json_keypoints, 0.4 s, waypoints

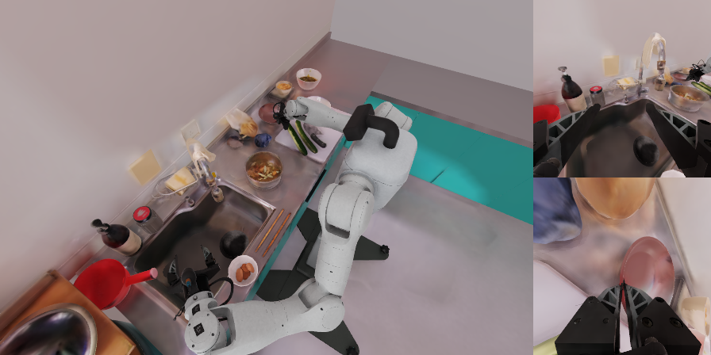R 554 -387 55, 58 -22 -79, 57 -58 58, 4. L 356 501 264, 82 -49 -29, -51 -86 1, 82. Camera 24 552 993, 31 -48 -82, -84 -54 -1
{"right": {"points": [484.5, -360.6, 149.4, 546.9, -379.9, 48.0, 560.5, -393.7, 61.8]}, "left": {"points": [257.7, 560.4, 299.0, 329.9, 457.5, 264.5, 382.4, 545.2, 263.9]}}

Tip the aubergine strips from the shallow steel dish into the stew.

{"right": {"points": [483.3, -361.4, 131.5, 547.4, -381.6, 31.6, 558.7, -393.3, 43.2]}}
